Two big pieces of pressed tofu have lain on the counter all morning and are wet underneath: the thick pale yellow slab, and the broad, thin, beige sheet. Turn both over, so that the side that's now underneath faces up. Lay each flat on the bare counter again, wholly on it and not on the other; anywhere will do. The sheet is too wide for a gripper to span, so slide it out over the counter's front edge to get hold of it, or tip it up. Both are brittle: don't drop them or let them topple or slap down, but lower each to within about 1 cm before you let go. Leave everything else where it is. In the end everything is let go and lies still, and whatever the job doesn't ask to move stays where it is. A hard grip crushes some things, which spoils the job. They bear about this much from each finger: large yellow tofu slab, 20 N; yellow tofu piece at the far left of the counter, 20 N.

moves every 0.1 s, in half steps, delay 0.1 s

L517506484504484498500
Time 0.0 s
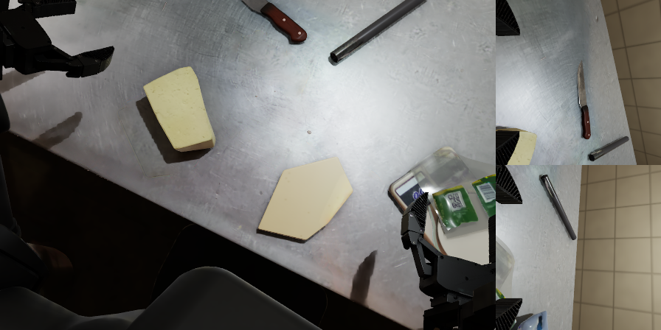C578 R581654277527527592596500472106e535629137 L436655349563558552564500423105e410646239

L531512468505468497500
L561522441506452495500
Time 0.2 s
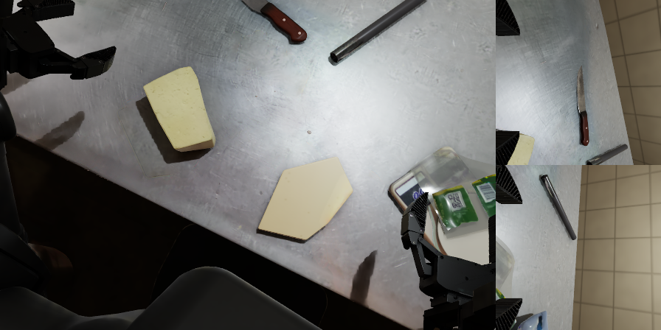C578 R581654277527527592596500472106e535629137 L437656348558557559570502429105e414647235

L571522430510438493500e529466328
L584526415511436491500e462420317
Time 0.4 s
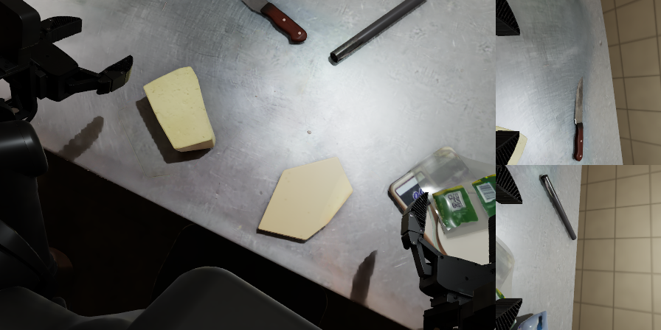C578 R581654277527527592596500472106e535629137 L442658344547553571582503443105e422648223

L578536402510424493500e444398325
L596550379508410490500e454396343
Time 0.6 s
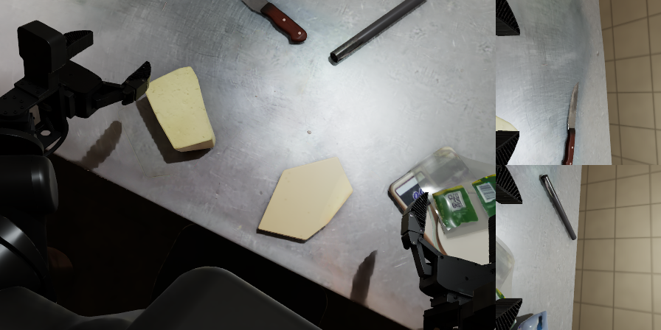C578 R581654277527527592596500472106e535629137 L447658341537549579589505455105e421644213

L608558356509396485500e479414373
L613572338507394481500e500442410
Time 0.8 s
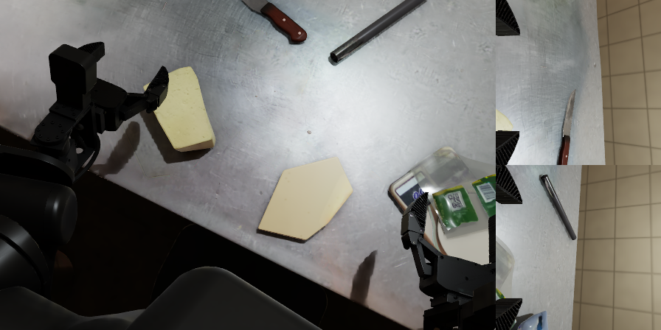C578 R581654277527527592596500472106e535629137 L452660339525544586594509468105e418640205

L615588319504392480500e523474450
L605588322501406482500e531494477
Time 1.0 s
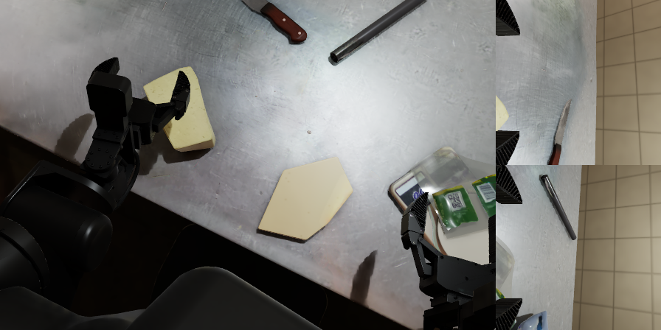C578 R581654277527527592596500472106e535629137 L458662335508538592599508488105e418637200

L597582332498424486500e535510499
L576558368495452489500e527512505
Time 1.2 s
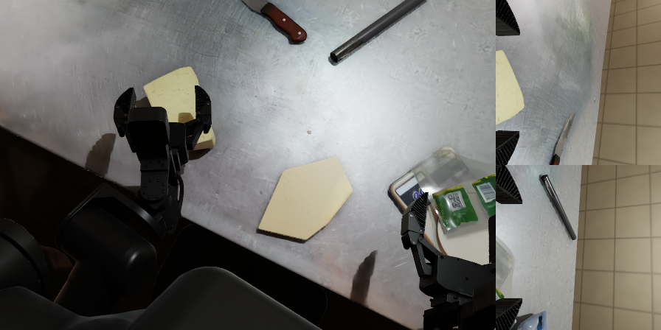C578 R581654277527527592596500472106e535629137 L463668325487537592599504512105e421637199

L554532422497482493500
L524508480
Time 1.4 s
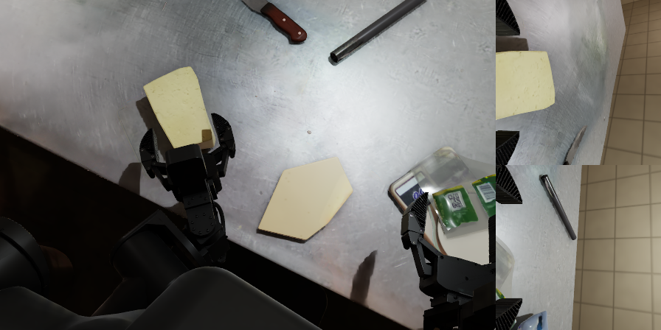C578 R581654277527527592596500472106e535629137 L470673313476539589597501526105e423638199

hold
hold
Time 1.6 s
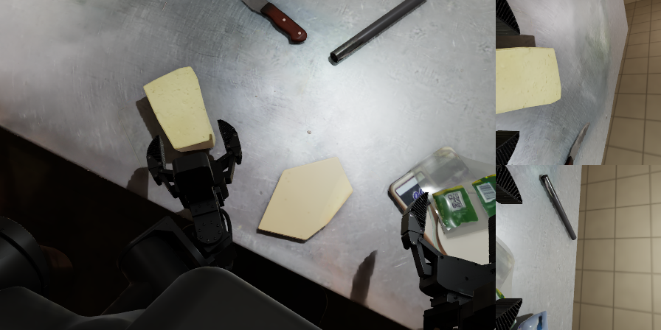C578 R581654277527527592596500472106e535629137 L471674312476539589597500526105e423638199

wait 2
L498506505500490500500
L493514510500482500500
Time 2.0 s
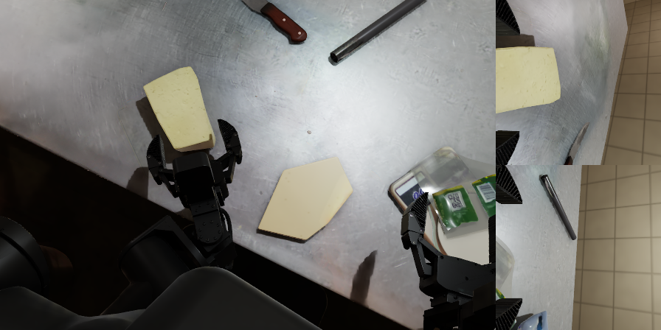C578 R581654277527527592596500472106e535629137 L471674312475539589596500527105e423638200

L490528518500480500500e516528543
L490538522500484500500e509528549
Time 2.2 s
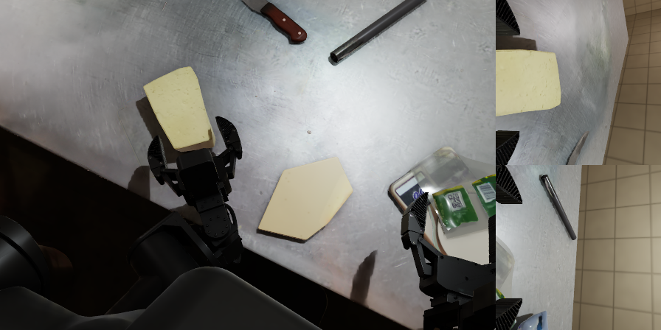C578 R581654277527527592596500472106e535629137 L470676313468539586594500534105e426640202

L494540525500492500500
L491542524
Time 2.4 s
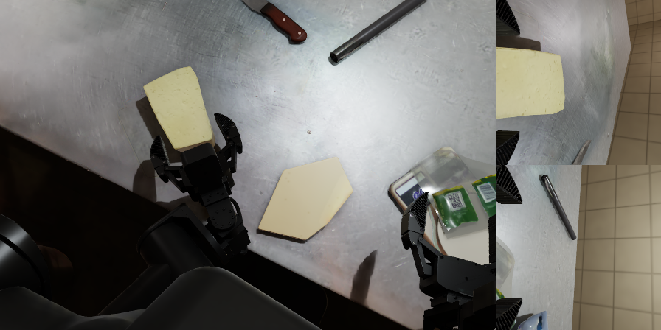C578 R581654277527527592596500472106e535629137 L469680316464539585592500538105e427643206

L491540519e480514542
L491534515e472514548
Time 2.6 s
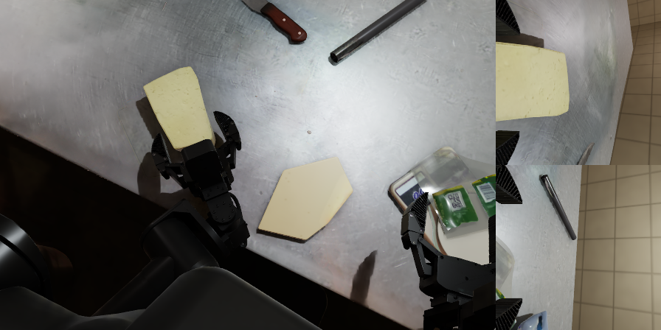C578 R581654277527527592596500472106e535629137 L468684318464540584592500539105e426644209

L499516512503502501494
L502504504500500500494
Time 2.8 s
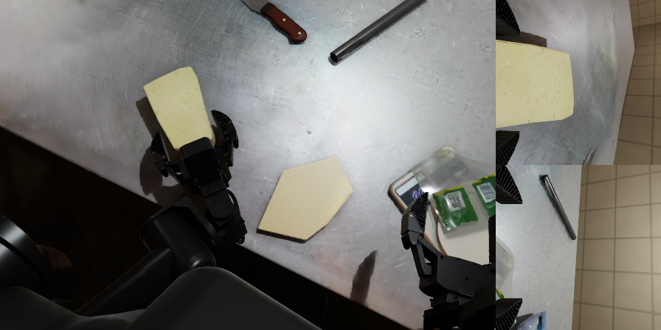C578 R581654277527527592596500472106e535629137 L467687319464539585592500539105e424646213

L502500499500500500494
L502500499500500500489
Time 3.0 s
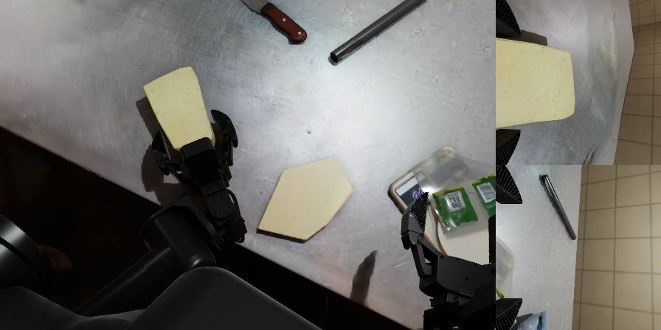C578 R581654277527527592596500472106e535629137 L467687320464539585592501539101e424646214

L501500497500500500489
L502500499500500500489
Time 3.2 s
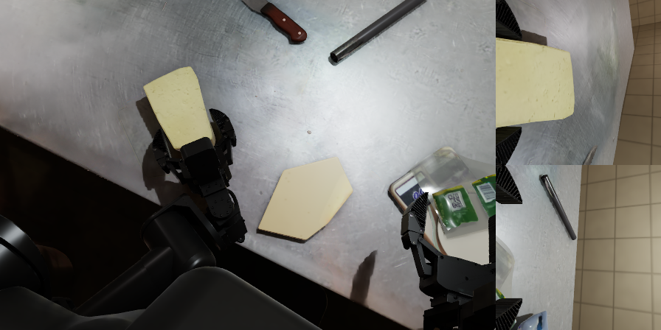C578 R581654277527527592596500472106e535629137 L467687320464539585592500539096e424646214

L500500500500500500489
L502500499499500498489
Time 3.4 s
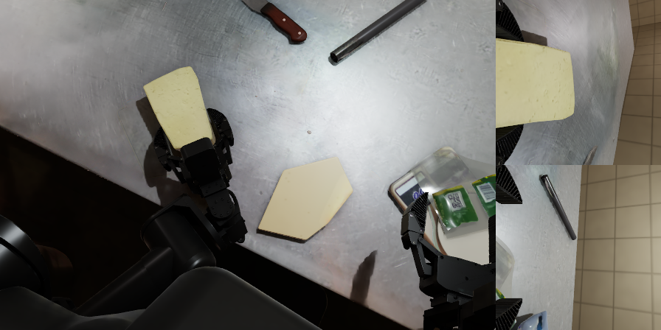C578 R581654277527527592596500472106e535629137 L467687319463539585592501539090e424646214

L500500500499500498489
L500502500500500500489
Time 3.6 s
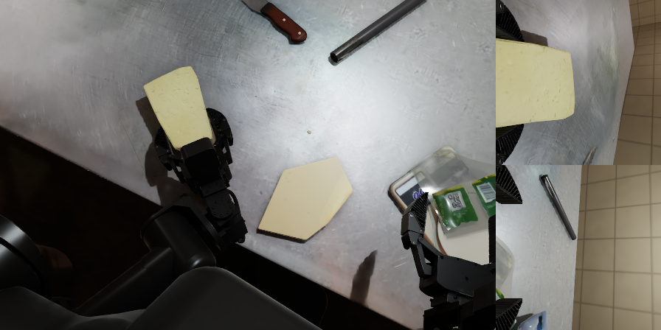C578 R581654277527527592596500472106e535629137 L467687319464539585592500539088e424646214

L500502500500500500489
L500502500500500500489
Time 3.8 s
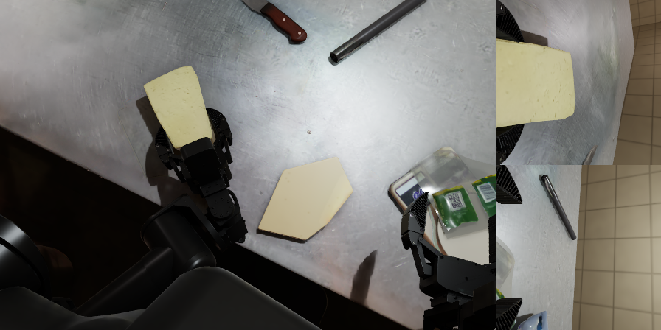C578 R581654277527527592596500472106e535629137 L467687319464539585592500539086e424646214

L500502500500500500494
L500502500500500500494
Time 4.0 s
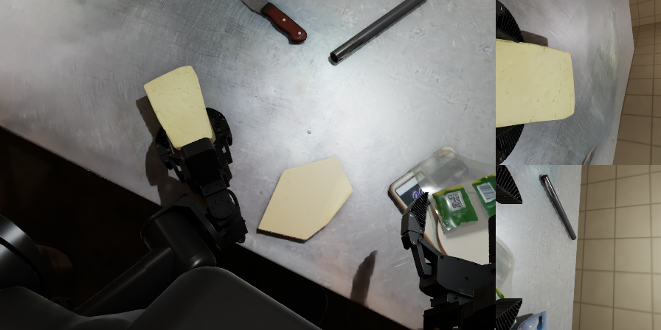C578 R581654277527527592596500472106e535629137 L467687319464539585592500539085e424646214

L500502500500500500494
L500500500500500500504
